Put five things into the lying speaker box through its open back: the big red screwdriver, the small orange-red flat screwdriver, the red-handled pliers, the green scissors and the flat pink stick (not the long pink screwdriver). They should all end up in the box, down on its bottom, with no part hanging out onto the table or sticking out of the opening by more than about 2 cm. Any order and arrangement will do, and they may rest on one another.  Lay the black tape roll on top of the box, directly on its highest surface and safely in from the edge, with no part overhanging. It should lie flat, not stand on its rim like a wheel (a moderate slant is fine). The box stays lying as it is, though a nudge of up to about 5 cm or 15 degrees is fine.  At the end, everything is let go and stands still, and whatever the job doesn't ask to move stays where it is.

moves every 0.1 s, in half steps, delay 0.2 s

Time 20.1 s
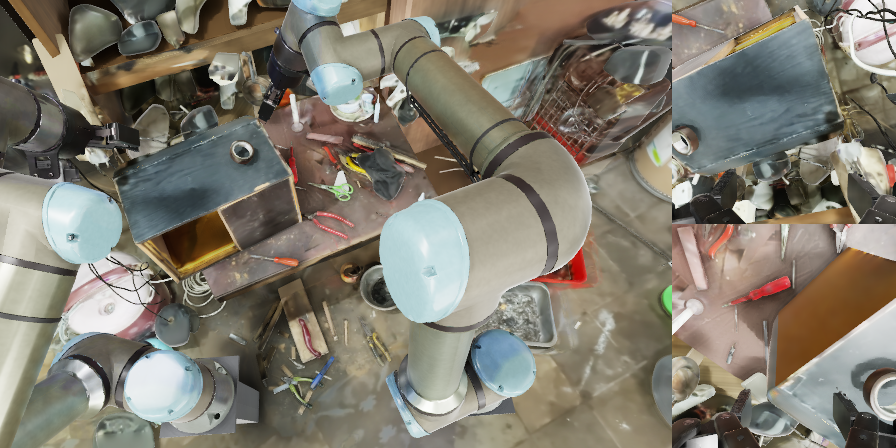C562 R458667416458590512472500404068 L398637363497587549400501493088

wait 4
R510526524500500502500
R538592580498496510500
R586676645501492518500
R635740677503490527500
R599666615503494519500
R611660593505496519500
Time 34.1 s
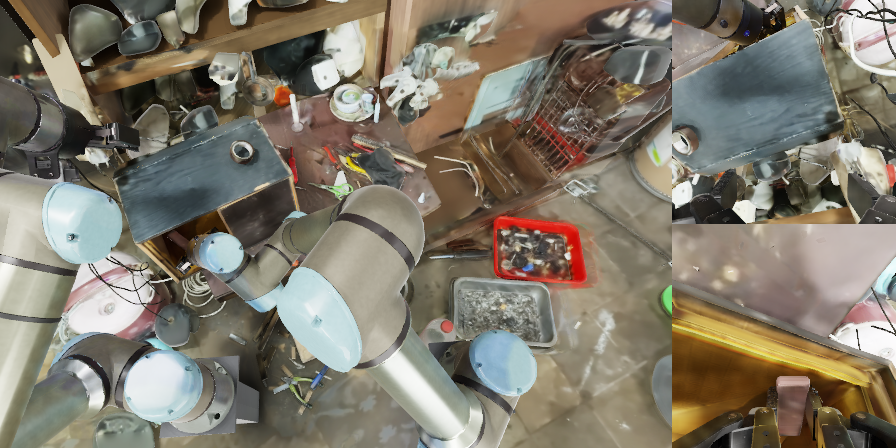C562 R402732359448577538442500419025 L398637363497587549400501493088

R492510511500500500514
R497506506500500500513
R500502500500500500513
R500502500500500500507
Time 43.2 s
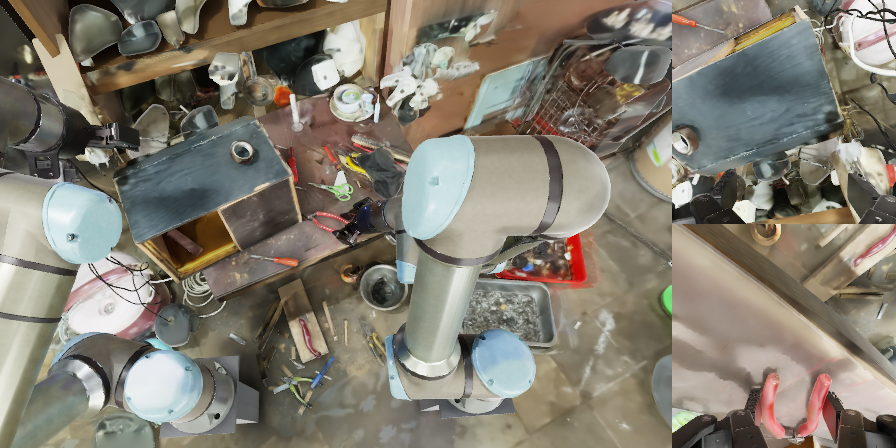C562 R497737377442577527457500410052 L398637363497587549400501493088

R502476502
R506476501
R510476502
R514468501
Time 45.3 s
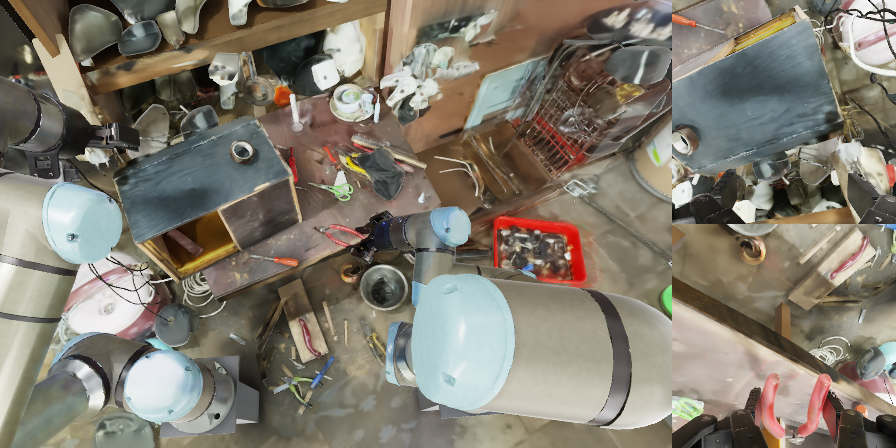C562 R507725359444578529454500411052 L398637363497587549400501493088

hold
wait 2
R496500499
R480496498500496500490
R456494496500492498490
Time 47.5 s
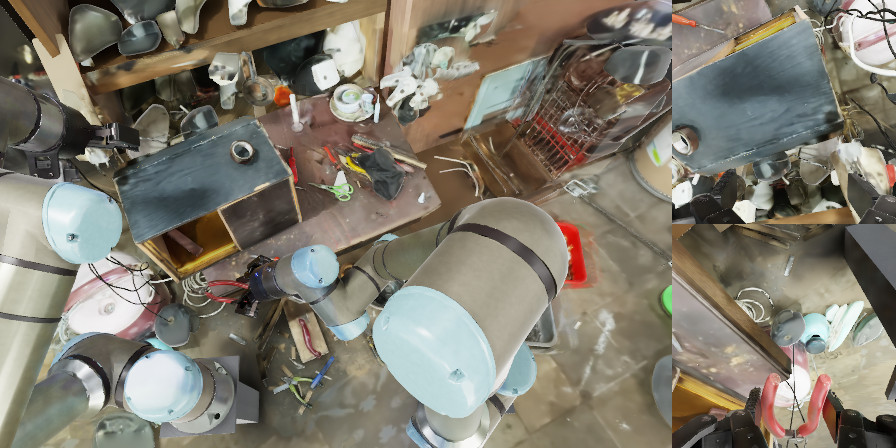C562 R438722325435575509485500401052 L398637363497587549400501493087

hold
R494502511500514500490
R486504522500528500490
R486504522500528500490
R486504520500528500490
R486504522500530500490
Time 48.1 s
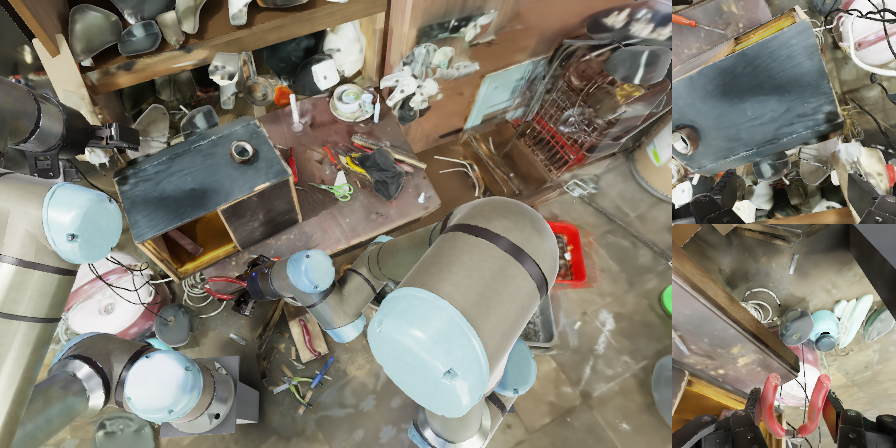C562 R436722327436575516475500403052 L398637363497587549400501493087

R486504520500528500490
R488504522500528500490
R488506522500530500490
R486504520500528500490
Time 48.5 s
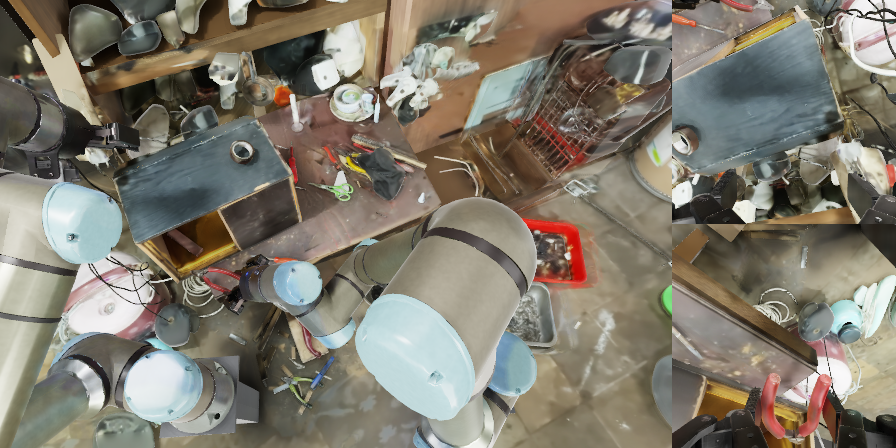C562 R434723331440575527459500409052 L398637363497587549400501493087

R488504520500528500490
R486504522500532500490
R488506520500528500490
R488506520500528500490
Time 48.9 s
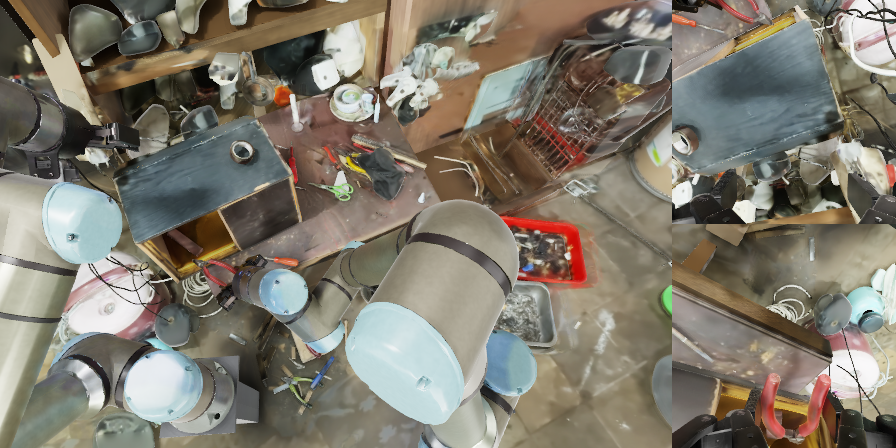C562 R432724335446575537443500418052 L398637363497587549400501493087

R488506522500530500490
R487504518500528500490
R488504520500528500490
R488506522500530500490
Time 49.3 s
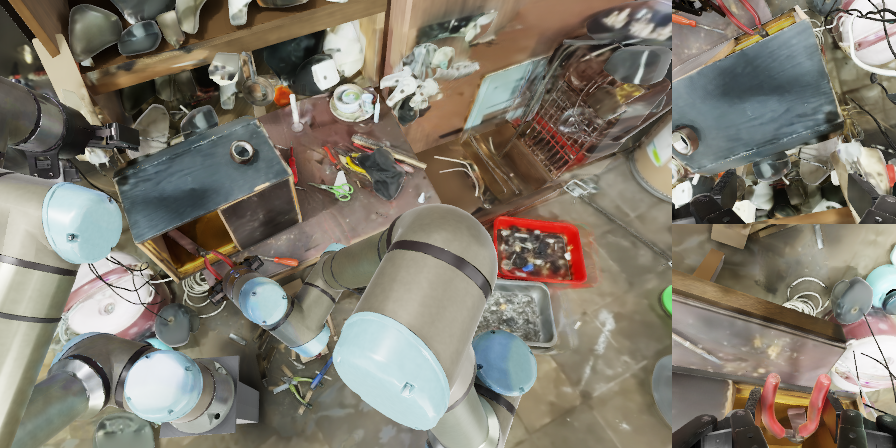C562 R429725339454575547428500430052 L398637363497587549400501493087

R488504520500528500490
R489504518500528498490
R488504522500530498490
R486504520500526500490
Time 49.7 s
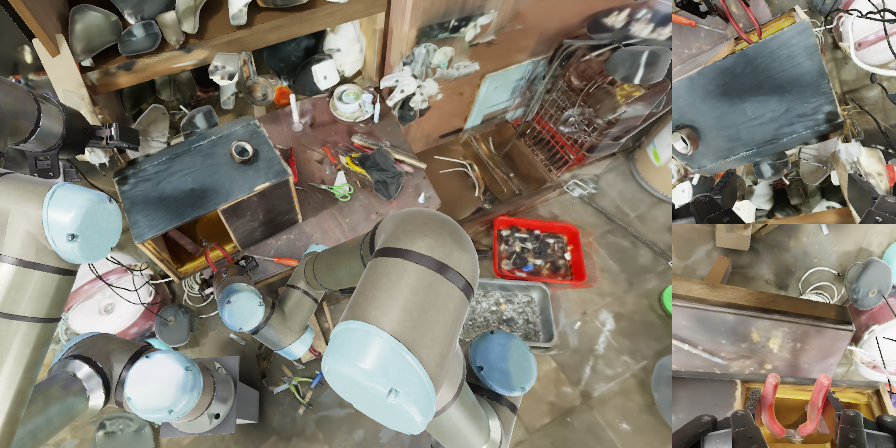C562 R427725342463575555417500444052 L398637363497587549400501493087

R488506520500528500490
R488506520500532500490
R489504518500528500490
R491504519500526500490
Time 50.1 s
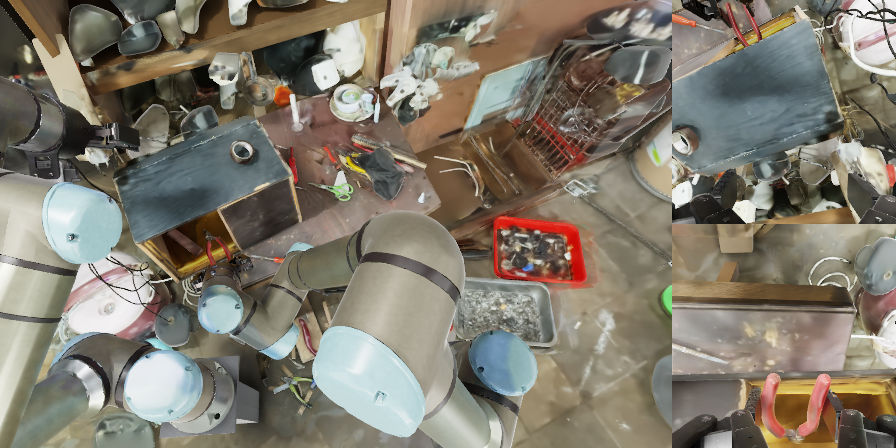C562 R425726346474575560409500460052 L398637363497587549400501493087

R488506522500528500490
R486504522500528500490
R488506522500524500490
R488506522500522500490
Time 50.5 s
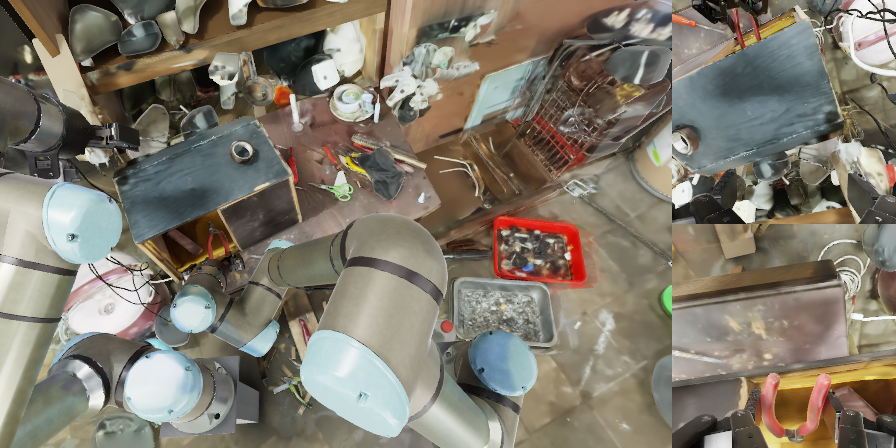C562 R423727350485575564403500477052 L398637363497587549400501493087

R483506527500524500490
R488504522500518500490
R488504522500514500490
R489506525500510500490
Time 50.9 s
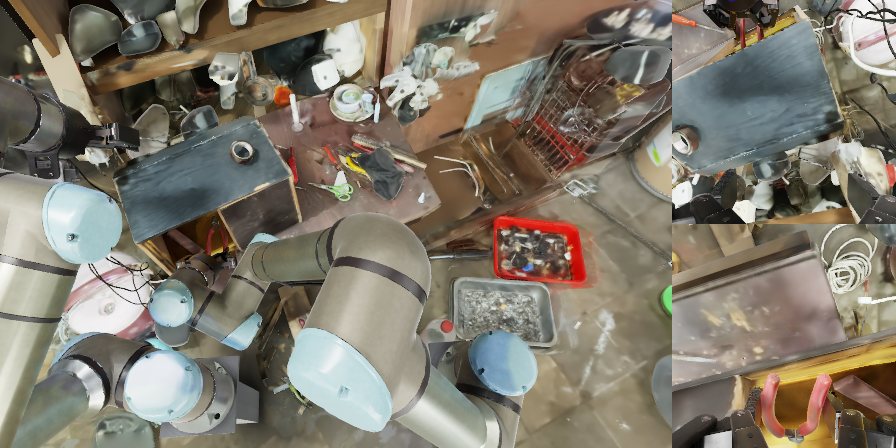C562 R420727354494575566400500491052 L398637363497587549400501493087

R484506530500510500490
R487506528500508500490
R487504528500506500490
R487506528
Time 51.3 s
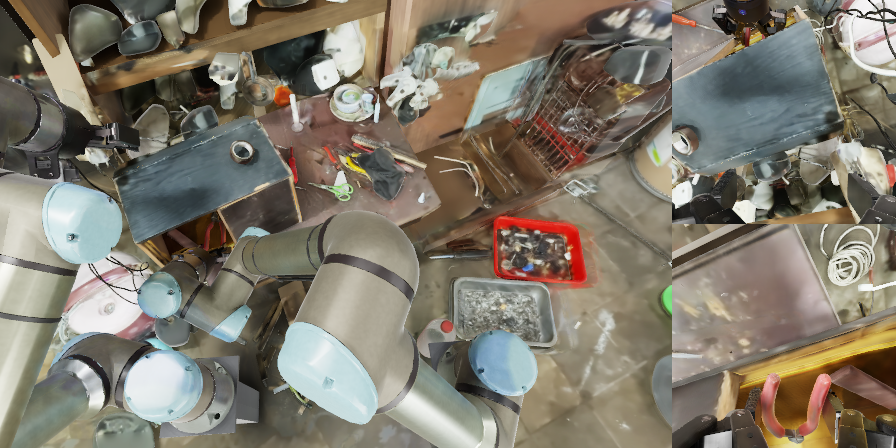C562 R418728358499575566400500498052 L398637363497587549400501493087

R484506530
R487506526
R487506526
R487510526
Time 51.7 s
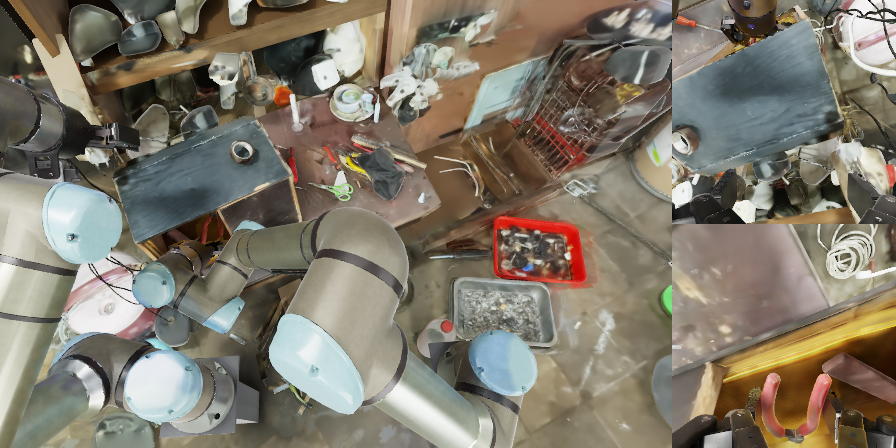C562 R414729364500575566400500500052 L398637363497587549400501493087

R488510524
R490512521
R491512519
R494510513500500498514
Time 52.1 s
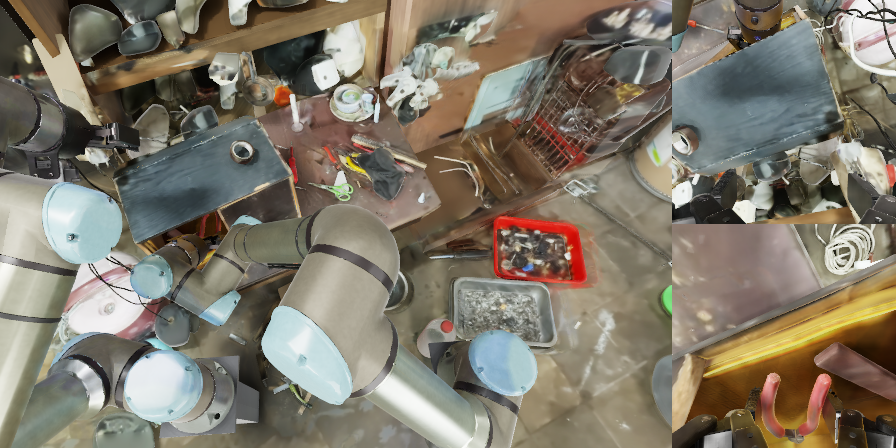C562 R413730368500575566400500500052 L398637363497587549400501493087

R499504506500500498513
R502500502500500500513
R500502500500500500508
hold
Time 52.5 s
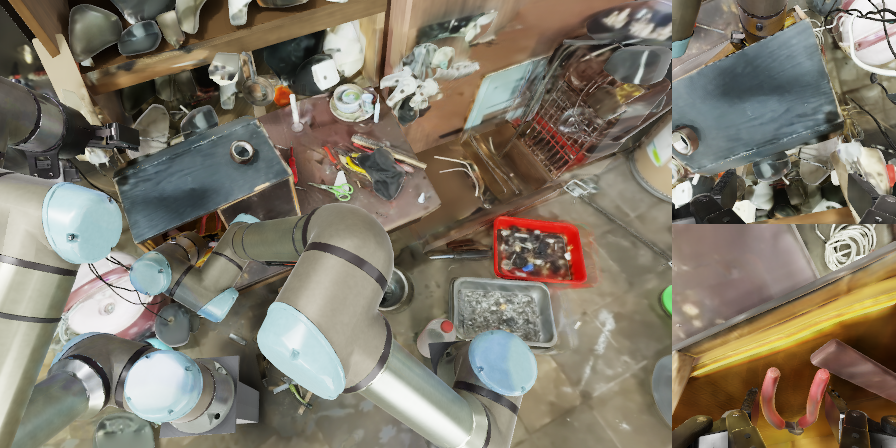C562 R412732370500575566400500500061 L398637363497587549400501493087

hold
hold
hold
hold
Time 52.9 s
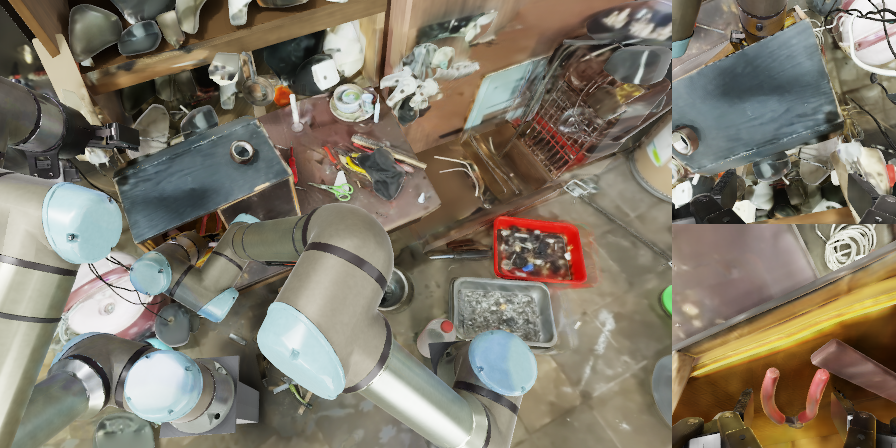C562 R412732369500575566400500500065 L398637363497587549400501493087

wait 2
R503490492
R507482485
R508474477
R506474481
R507474481
R512476480
R514476476
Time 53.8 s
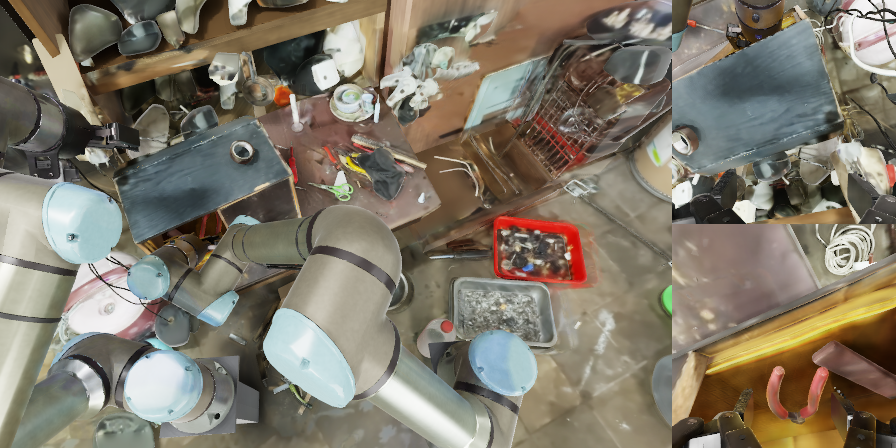C562 R413729366500575566400500500065 L398637363497587549400501493087

R512478478
R512478480
R512478478
R514476476
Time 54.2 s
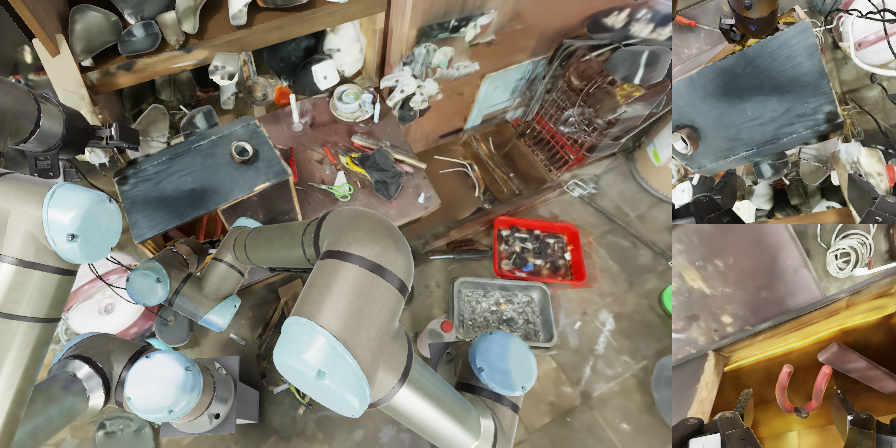C562 R415725362500575566400500500065 L398637363497587549400501493087

R512478478
R514478480500500500495
R512480478500500500495
R514478476500500500495
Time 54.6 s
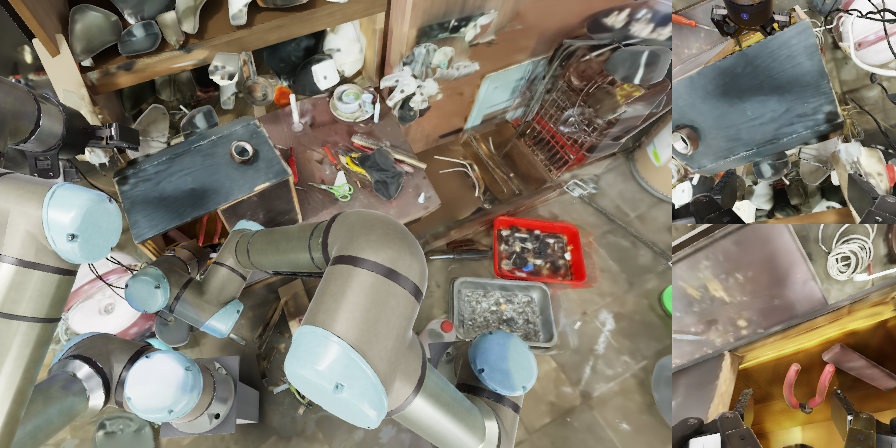C562 R417722358500575566400500500065 L398637363497587549400501493087

R512480478
R514478480500500500493
R514478478500500500493
R514476476500500500493
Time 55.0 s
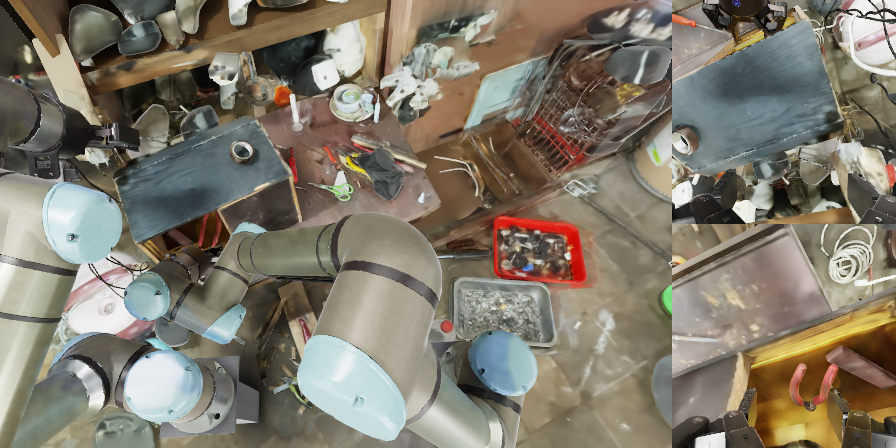C562 R419719354500575566400501500060 L398637363497587549400501493087

R512480478
R512480480500500500493
R514480478502500500494
R514476476502500500494
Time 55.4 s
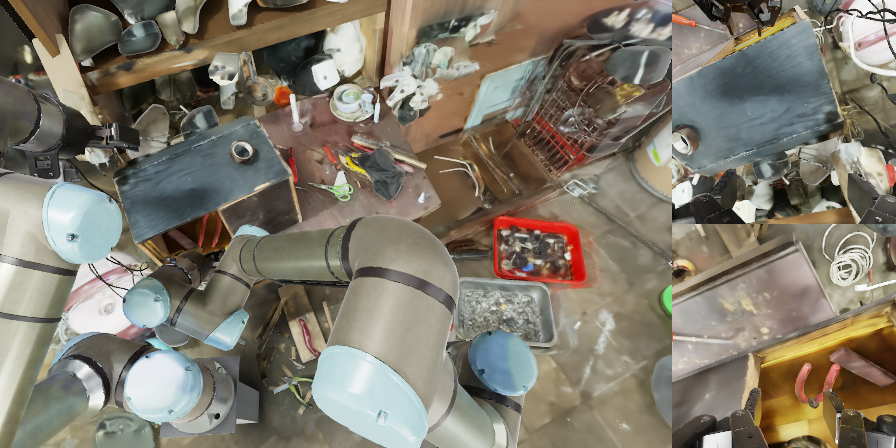C562 R422716349501576565400501500053 L398637363497587549400501493087

R512478478
R508486489
R505492497
R502496500
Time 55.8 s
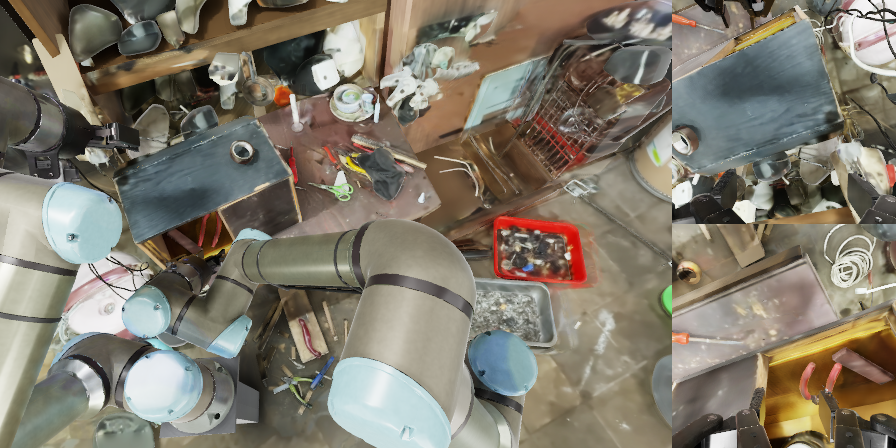C562 R424713346500575566400501500047 L398637363497587549400501493087

R500496500
R500496500
R500496502
R500496502
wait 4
R504498501
R511496506496498497500
R524492512493496495500
R538490517489494492500
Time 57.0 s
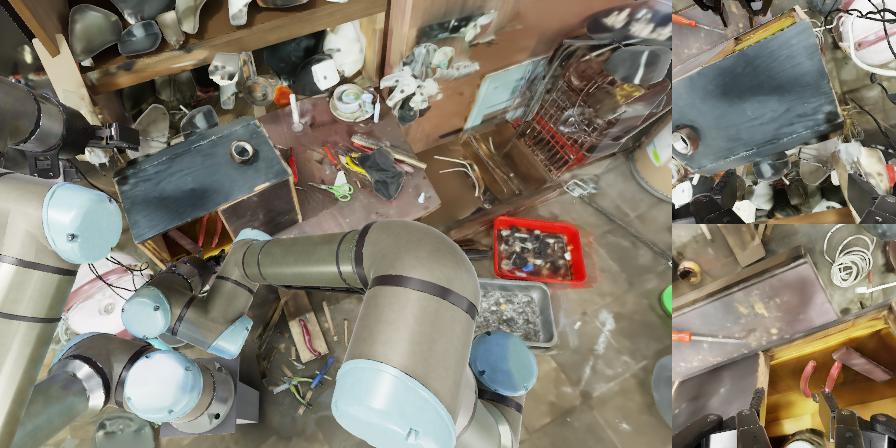C562 R424712346500575566400501500047 L398637363497587549400501493087

R551486519488490490500
R563482524486488489500
R575478526482484487500
R585476523480482488500
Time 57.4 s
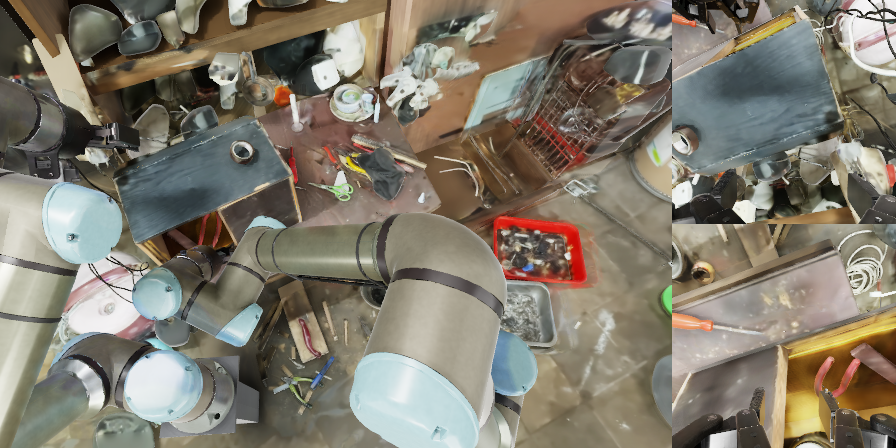C562 R431709349501579561400505495047 L398637363497587549400501493087

R594476519478480488500
R599478514478478488500
R604478507477474490500
R608480499477472492500
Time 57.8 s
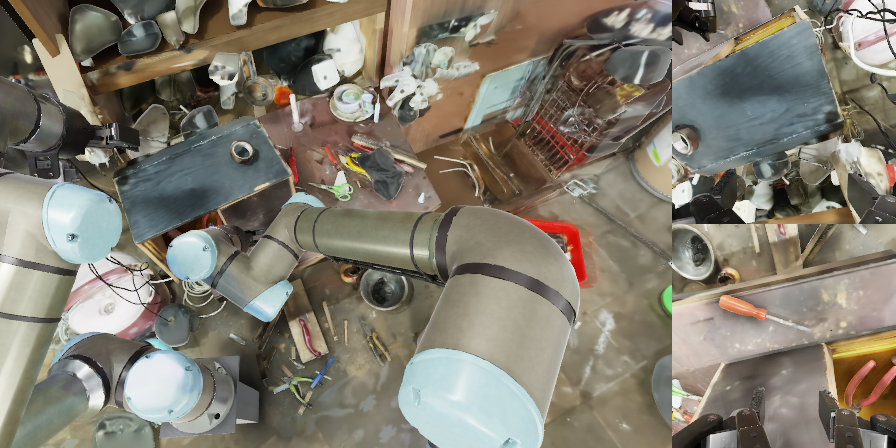C562 R446705353501586551402512483047 L398637363497587549400501493087

R612482490476470496500
R609486481478468496500
R605488472480466500500
R598492463481464503500
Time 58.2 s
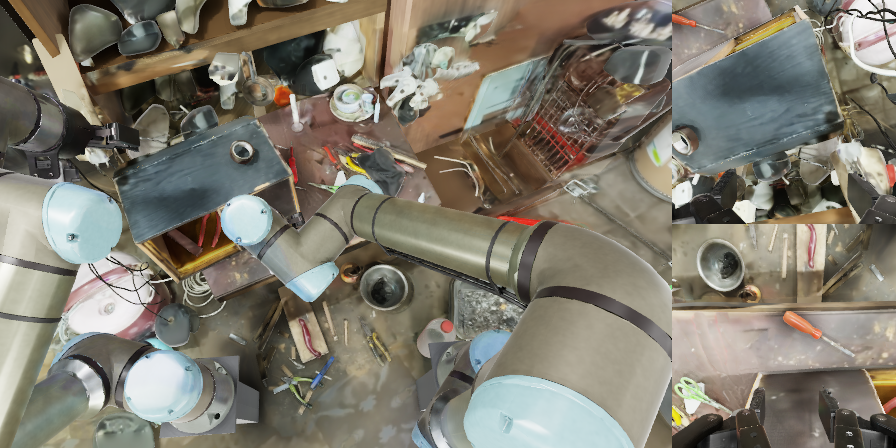C562 R466701353497592538408512464047 L398637363497587549400501493087

R591496456482464507500
R582502450486462510500
R573506446490464512500
R561508444494464513500
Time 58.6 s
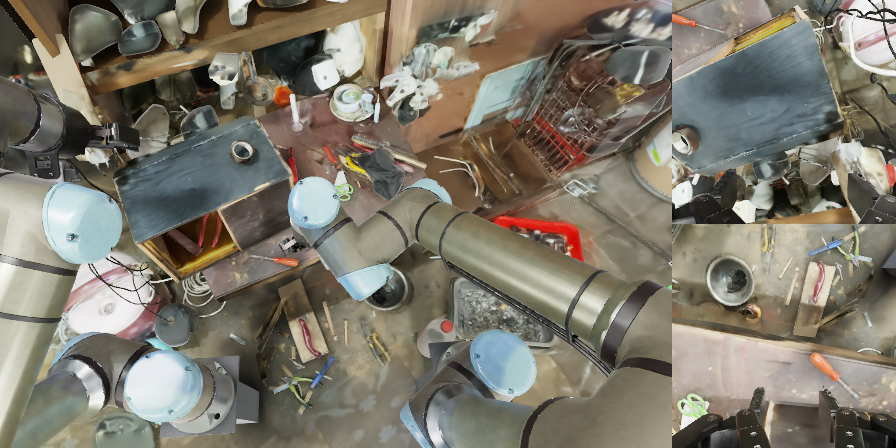C562 R484699347488596526418505443047 L398637363497587549400501493087

R551512444496464513500
R539514444499464516500
R530518446503466519500
R521518451505470519500
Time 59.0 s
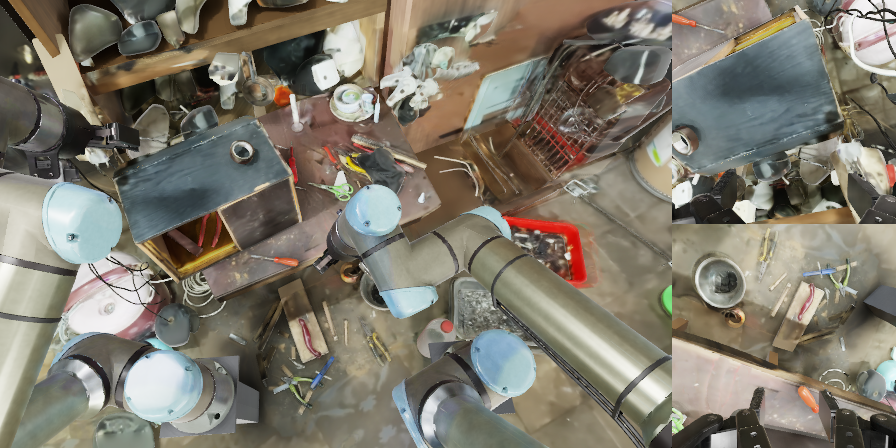C562 R495700337475595518433496426047 L398637363497587549400501493087

R514520458507472518500
R507522463509472516500
R501522470513474517500
R498522475514478515500
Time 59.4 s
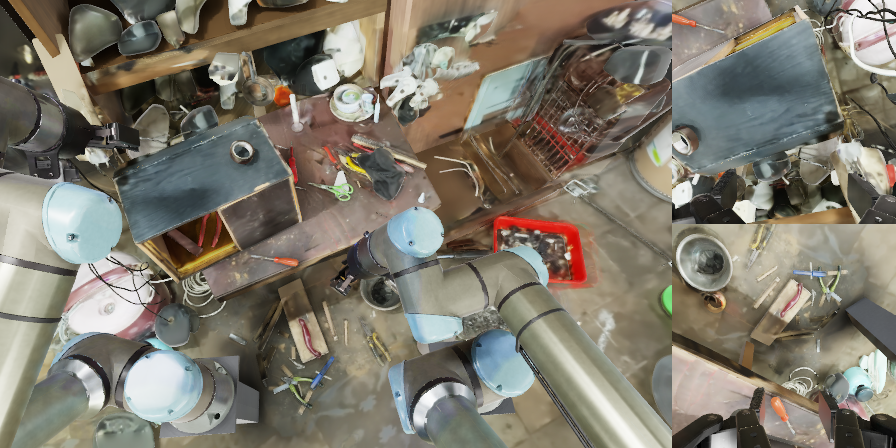C562 R498703328461591515450492414047 L398637363497587549400501493087

R495520481514482515500
R495518485512484512500
R494516489510486510500
R496514491509490508500
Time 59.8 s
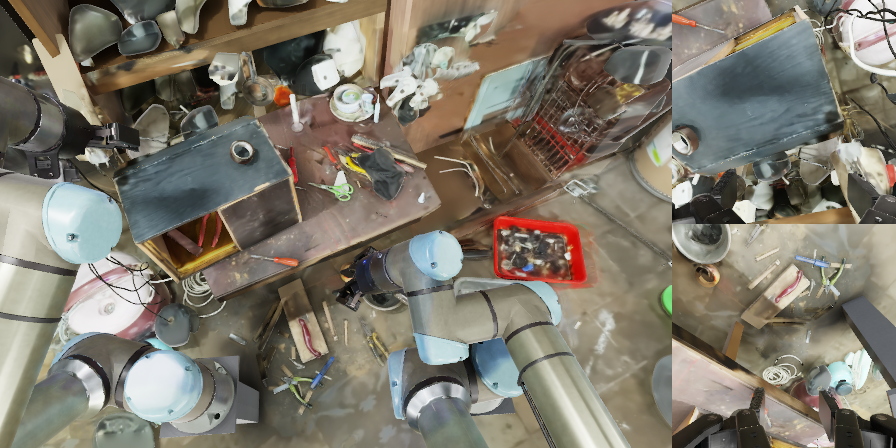C562 R498707324451585516463496407047 L398637363497587549400501493087

R495512493507492505500
R496506497503496505500
R498504498
hold
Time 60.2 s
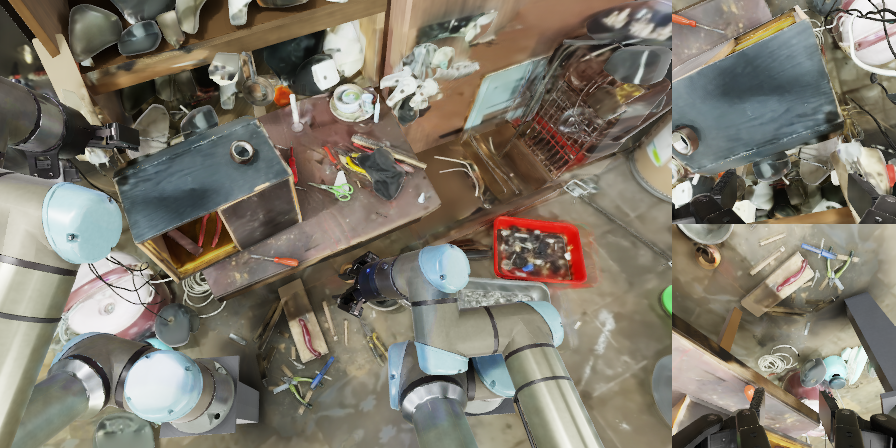C562 R497709323446582518469500405047 L398637363497587549400501493087

hold
hold
hold
R499498504
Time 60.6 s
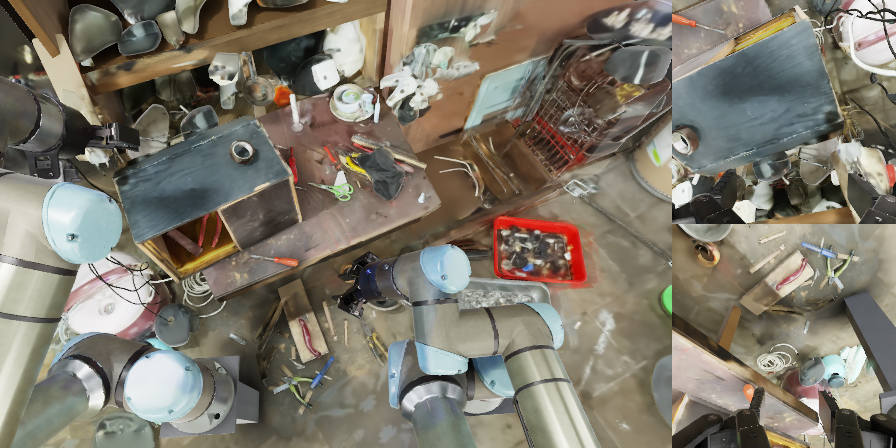C562 R497709323445582518469500405047 L398637363497587549400501493087

R499488516500502500500
R498472534500506500500
R496458556500512500500
R492450576498514500500
R489446598498516502500
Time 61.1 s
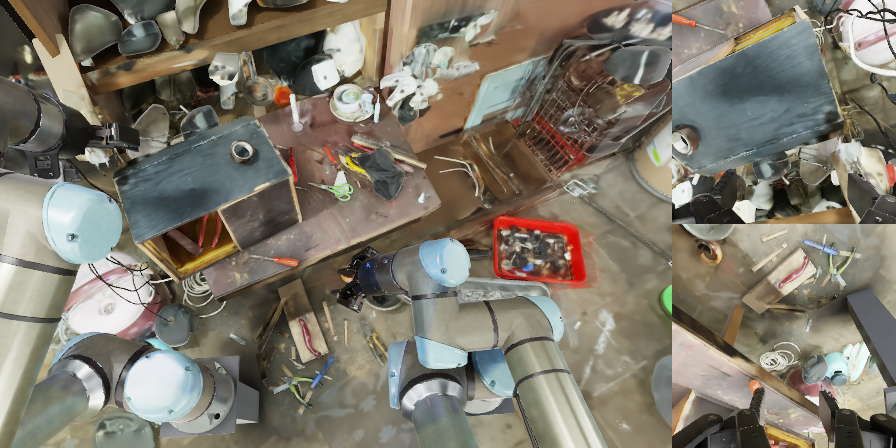C562 R497705328445582519466499406047 L398637363497587549400501493087

R485446617498518502500
R479450637497522504500
R473460652497524504500
R466474665497526506500
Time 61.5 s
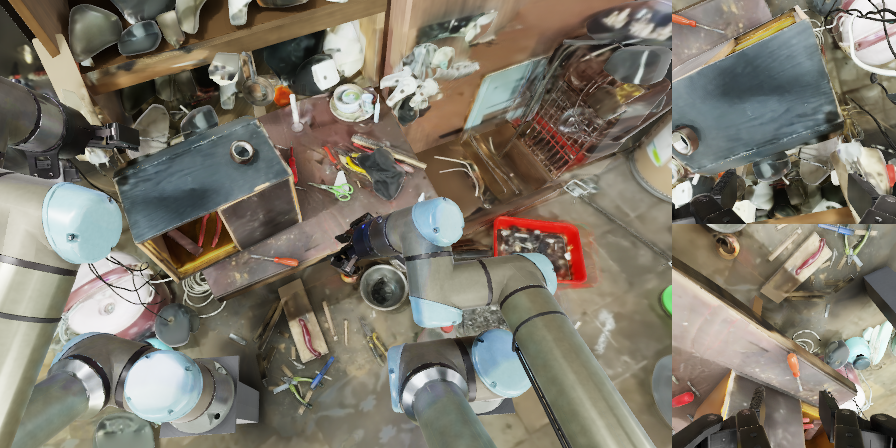C562 R494695348447581524456498410047 L398637363497587549400501493087

R461490672497526506500
R456508677497526508500
R450528676499526508500
R447546669499524508500
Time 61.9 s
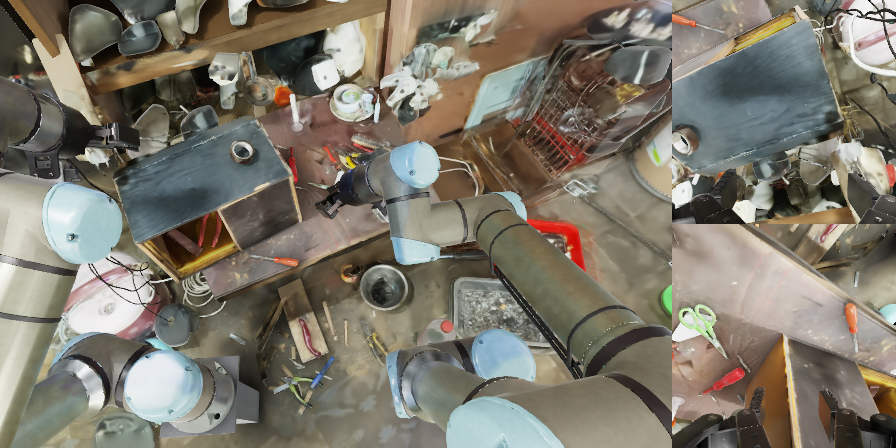C562 R488692374448580530443495418047 L398637363497587549400501493087

R443562658498524510500
R445572645498522510500
R447582627498522510500
R452584607499518508500
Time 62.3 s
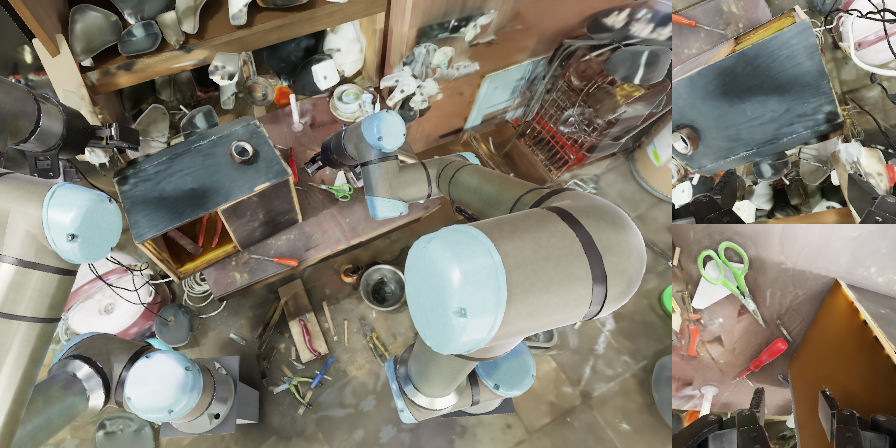C562 R479701405449578537432490428047 L398637363497587549400501493087

R458580588499516508500
R467570569499514508500
R475554548499510506500
R484534530499506504500
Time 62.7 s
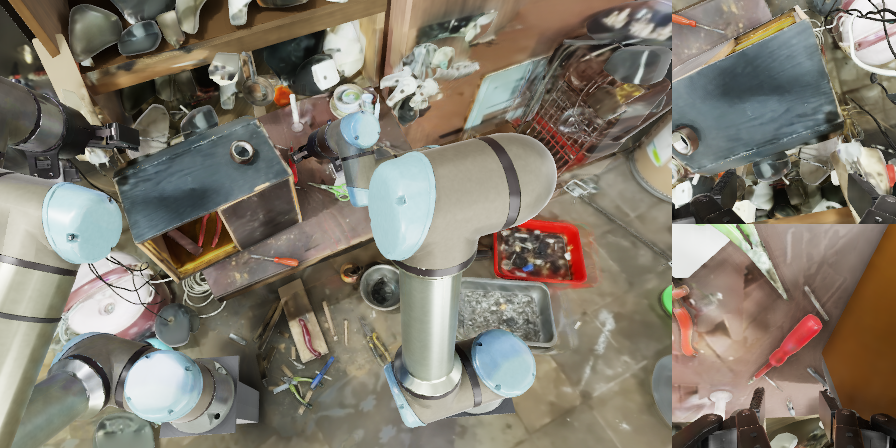C562 R470716424449575542425485436047 L398637363497587549400501493087

R494514513
R499502504
hold
hold
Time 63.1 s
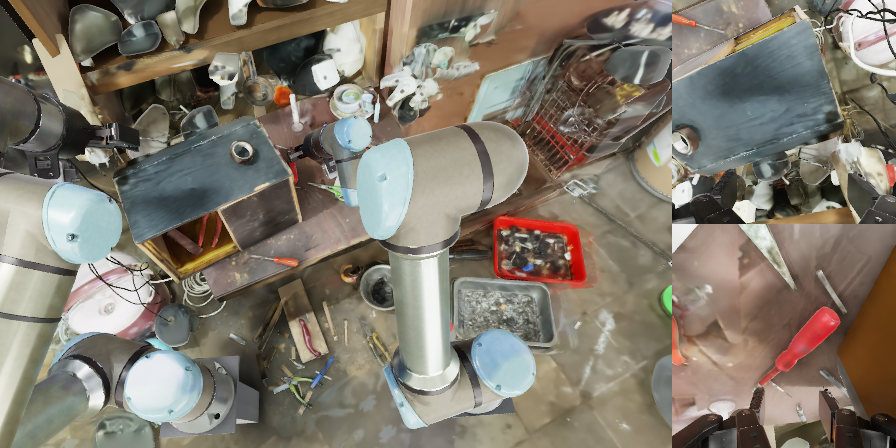C562 R467722428449574544423483439047 L398637363497587549400501493087

hold
R494508501500502500505
R486516499500504500505
R478524500500506500505
R482520499
R486524499500504500500
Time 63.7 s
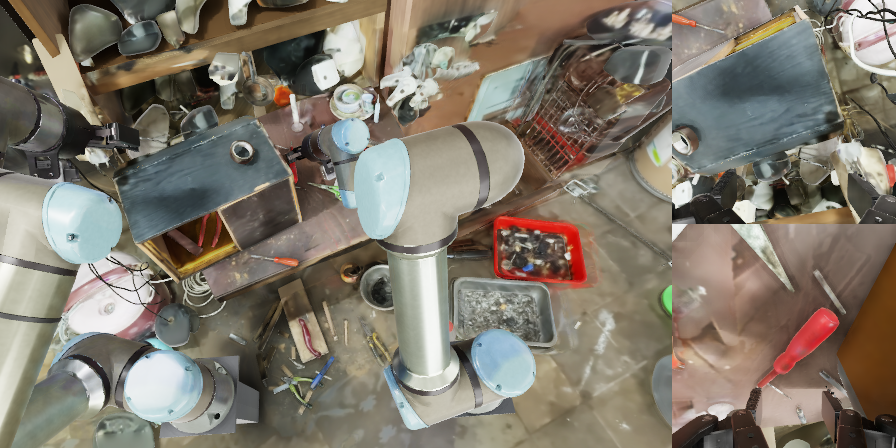C562 R465724428450574545421483441052 L398637363497587549400501493087

R492528501
R492534501
R494526501498502500500
R496526499
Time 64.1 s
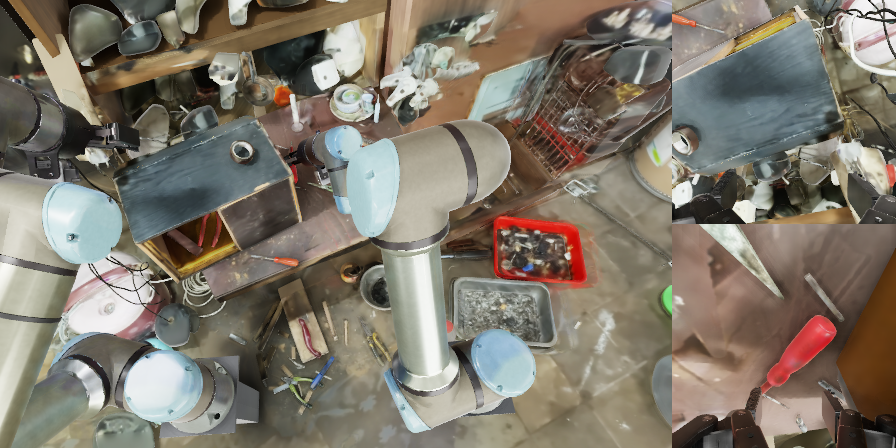C562 R464728428451574546420483442052 L398637363497587549400501493087

R498528502
R500526502
R500520500
R500514500
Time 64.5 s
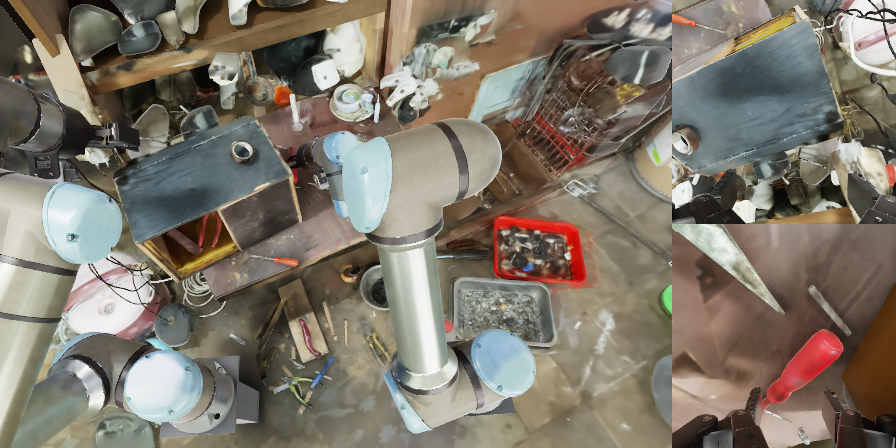C562 R463733428451575546420483443052 L398637363497587549400501493087

R500512500500500500460
R500508500500500500460
R500502500500500500460
R500502500500500500466
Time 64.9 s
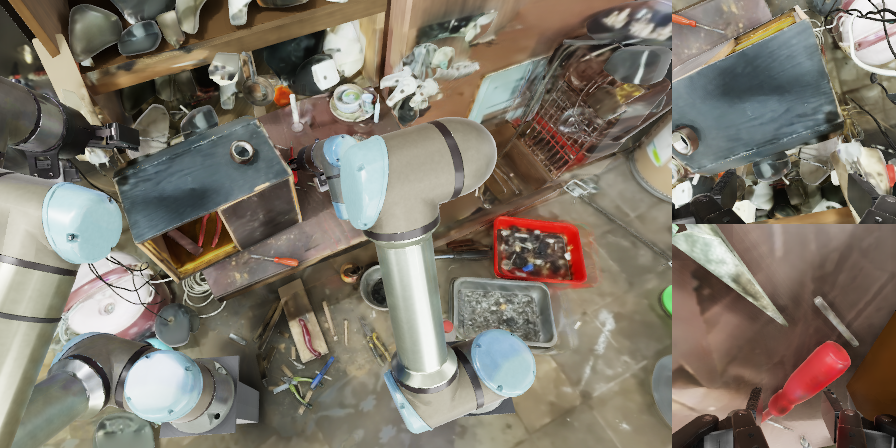C562 R463735428451575546420483443043 L398637363497587549400501493087

R500502500500500500476
R500502500500500500477
R500502500500500500477
hold
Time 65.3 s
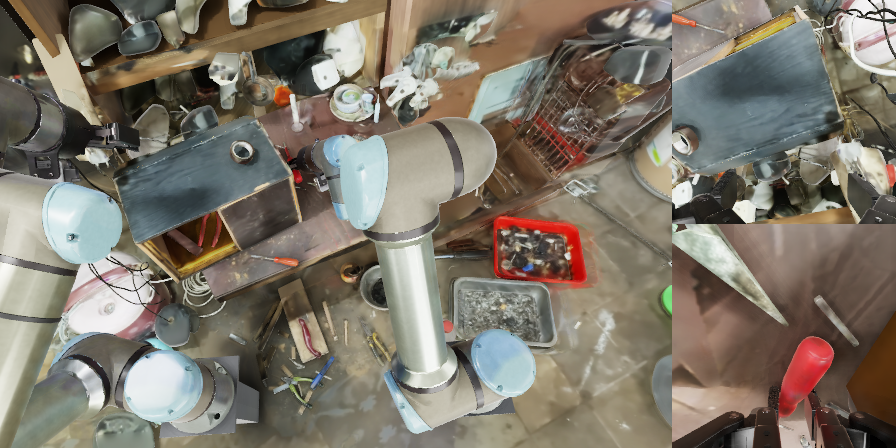C562 R463735428451574546420483443023 L398637363497587549400501493087

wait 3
R502490500
R502478500
R502466500
R502470502
R506472503
R511472506
R513464506
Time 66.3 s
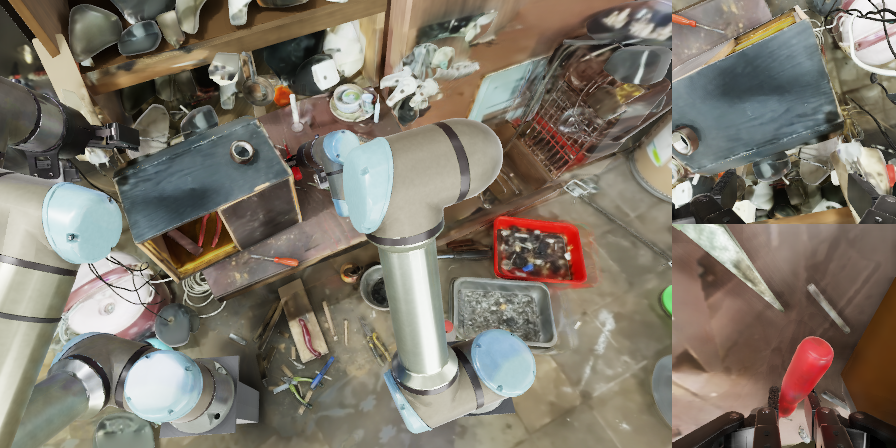C562 R463731428452575546420483443023 L398637363497587549400501493087

R509472506
R511474506
R513472506
R517466509
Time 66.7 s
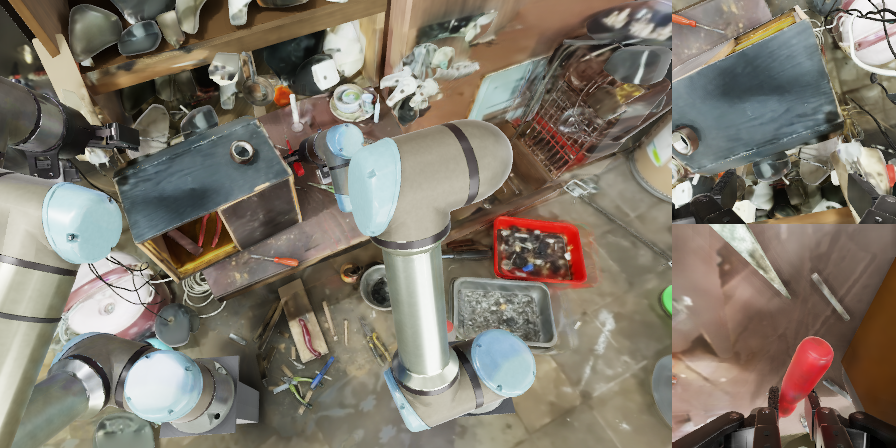C562 R465727429452575546420483443023 L398637363497587549400501493087

R511474506
R507486505
R502492502
R500494502
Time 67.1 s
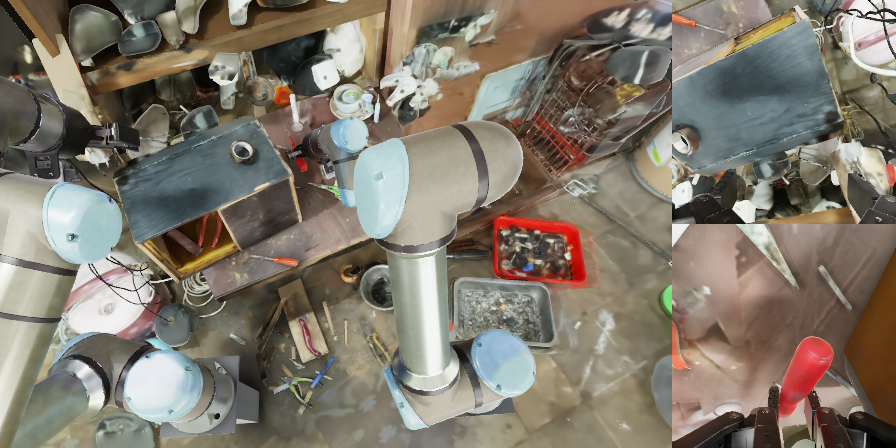C562 R467723430452575546420483443023 L398637363497587549400501493087

R500494502
R500494502
R500494502
R500496500
hold
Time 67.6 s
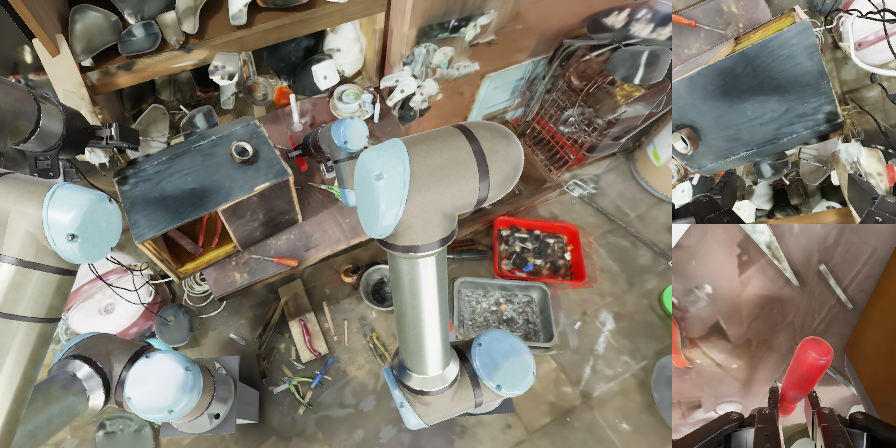C562 R467723430451575546420483443023 L398637363497587549400501493087

hold
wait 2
R506496491
R518486467500496498490
R537472429503492494490
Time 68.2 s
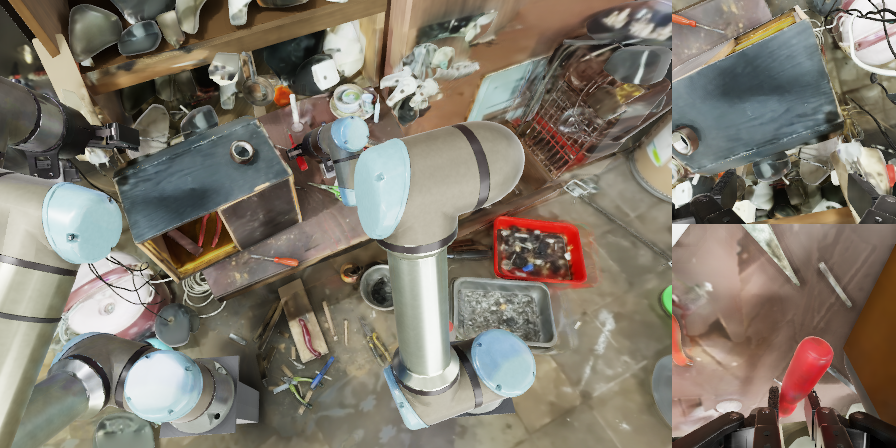C562 R468722430451574546420483443023 L398637363497587549400501493087

R557462388503488492490
R569460354506486491490
R576464329506484491490
R577476311508482489490
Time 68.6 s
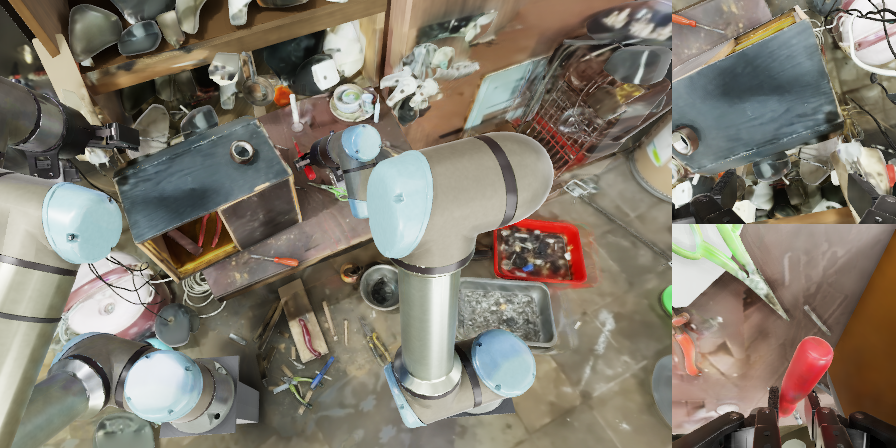C562 R475717416451575545422487438023 L398637363497587549400501493087

R574490304506482489490
R566506305506482489490
R555518319506484491490
R545526341505486493490
